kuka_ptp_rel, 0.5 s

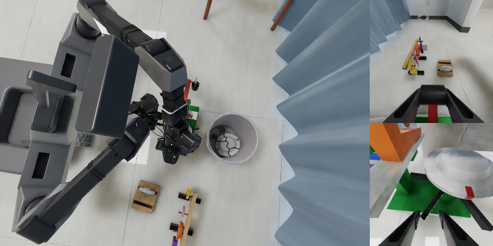R joints 58 162 -85 -42 -53 27, 235 57 154, 57 0 -82, 3 -100 2, 34. L joints -47 138 -101 4 -8 56, 310 -119 292, -5 -64 -76, -100 7 0, 36. Camera 365 -89 1080, -2 16 -99, 99 15 0

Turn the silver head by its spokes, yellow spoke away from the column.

R: PTP_REL {A1 3.79, A2 -10.79, A3 23.16, A4 -2.39, A5 -0.34, A6 10.17}
R: GRIP(70.4)
L: PTP_REL {A1 -1.99, A2 -12.36, A3 4.88, A4 7.36, A5 1.54, A6 -1.31}
L: GRIP(0.0)
